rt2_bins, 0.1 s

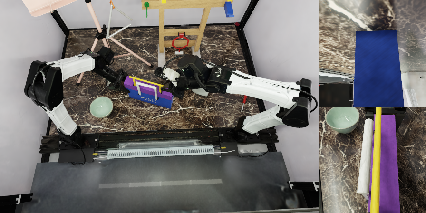R 171 -29 225, 24 72 -65, 95 -31 1, 15. L 254 143 82, -25 -69 -67, 94 -35 1, 41. Camera -189 -3 878, 38 -1 -92, -4 -100 -1

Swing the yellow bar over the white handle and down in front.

0 123 129 127 123 115 128 216 128 128 128 128 128 128 255
